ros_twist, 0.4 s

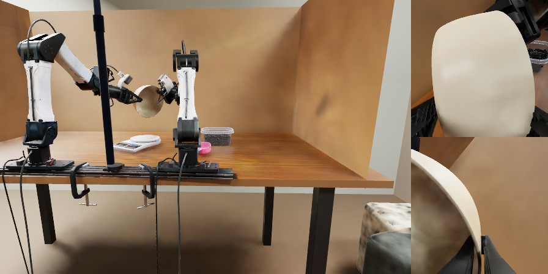R 516 -38 262, 49 86 9, 61 -42 67, 4. L 441 56 231, 58 -77 -25, -81 -56 -16, 79. Camera -767 -351 290, 98 6 -20, 6 -100 0

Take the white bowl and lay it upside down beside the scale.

right_twist: {linear: {x: 0.001, y: 0.000, z: 0.003}, angular: {x: 0.00, y: 0.00, z: 0.00}}
right_gripper: {position: 0.040}
left_twist: {linear: {x: -0.001, y: -0.001, z: -0.004}, angular: {x: 0.00, y: 0.01, z: -0.01}}
left_gripper: {position: 0.038}
